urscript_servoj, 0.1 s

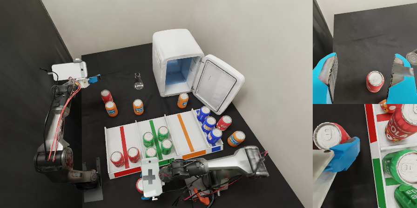R joints 74 75 -47 6 33 130, -32 37 73, -4 53 -85, 100 7 -1, 88. L joints 78 85 -85 0 39 137, 508 354 301, 82 8 -57, 9 -100 -1, 74. Camera -131 -11 971, 56 -2 -83, -1 -100 2
servoj([1.2836, 1.3123, -0.8216, 0.0979, 0.5674, 2.2763]) # right
rq_move(9) # right
servoj([1.3610, 1.4904, -1.4811, 0.0021, 0.6821, 2.3909]) # left
rq_move(48) # left

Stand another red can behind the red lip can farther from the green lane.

servoj([1.2797, 1.3137, -0.8149, 0.1131, 0.5361, 2.2604]) # right
rq_move(121) # right
